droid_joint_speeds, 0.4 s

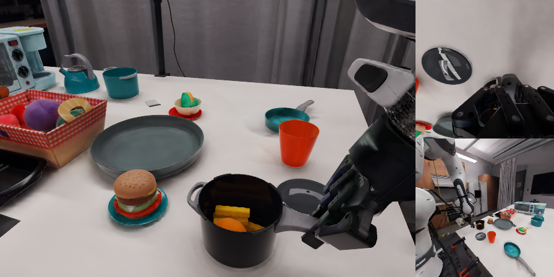R joints 41 20 -12 -144 -118 171 147, 368 227 62, 40 0 -92, -1 100 -1, 24. Camera 387 499 339, 37 -78 -50, -91 -41 -2

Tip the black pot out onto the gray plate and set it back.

[0.16, -0.56, -0.27, -0.37, 1.24, -0.04, -1.48, 1.00]
